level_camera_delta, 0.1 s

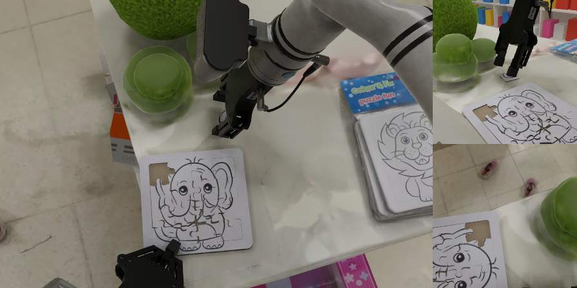R 8 811 390, -37 93 1, 3 0 100, 45. L -53 826 212, 44 45 78, 87 0 -49, 0. Camera 839, 0 92 39, 100 0 0

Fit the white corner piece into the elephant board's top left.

R501504500499501500501 L500500500500500500500
